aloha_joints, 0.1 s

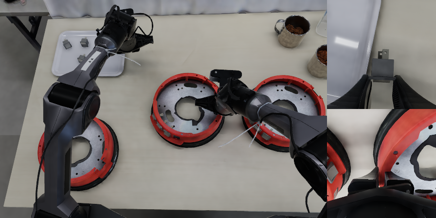R joints 35 110 -64 -16 36 51, 338 -104 63, 27 -2 -96, 5 100 0, 8. L joints -15 137 -116 14 59 -32, 534 202 78, 31 14 -94, 21 -98 -7, 24. Camera 0 1 853, 38 8 -92, 6 -100 -7
[-0.269, 2.389, -2.027, 0.238, 1.030, -0.550, 0.24, 0.607, 1.916, -1.115, -0.288, 0.635, 0.886, 0.08]

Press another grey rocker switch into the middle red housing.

[-0.323, 2.314, -1.937, 0.258, 1.029, -0.550, 0.17, 0.616, 1.931, -1.103, -0.285, 0.639, 0.883, 0.00]
